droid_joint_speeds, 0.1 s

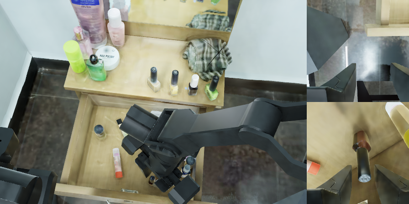R joints 7 120 60 -23 -15 109, 86 -34 -66, -20 21 -96, -63 -77 -4, 21. L joints -30 72 51 -71 -8 -97, 2 201 100, 14 1 -99, 1 -100 -1, 32. Camera -75 -60 684, 43 6 -90, 14 -99 0

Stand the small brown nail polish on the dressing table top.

[0.00, -0.02, 0.00, -0.02, 0.00, 0.00, 0.74, 0.00, 0.00, 0.00, 0.00, 0.00, 0.00, 0.61]
